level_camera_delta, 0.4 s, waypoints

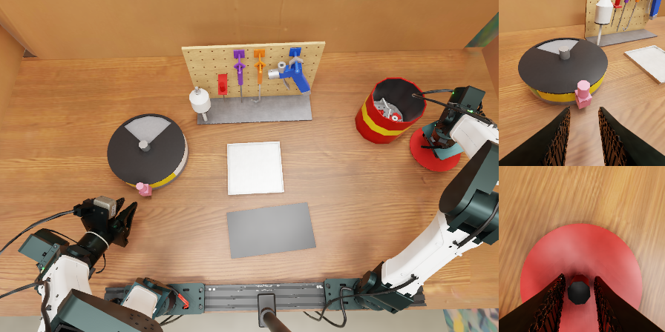R 544 772 335, 45 88 14, 32 -1 -95, 34. L -316 701 147, 30 46 83, 95 -4 -32, 33. Camera 801, -1 94 34, 100 1 0

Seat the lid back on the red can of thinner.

R499502501500499501499 L500500500500500500501
